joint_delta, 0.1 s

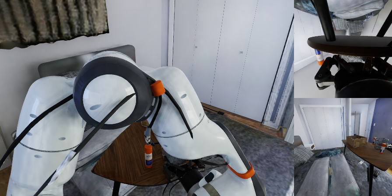R joints -23 21 -24 -139 83 78 -158, 452 -90 33, 56 83 -2, -83 56 2, 78. Camera -59 -337 570, 72 52 -45, 58 -82 -2

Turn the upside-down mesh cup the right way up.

R495517504515508487491460
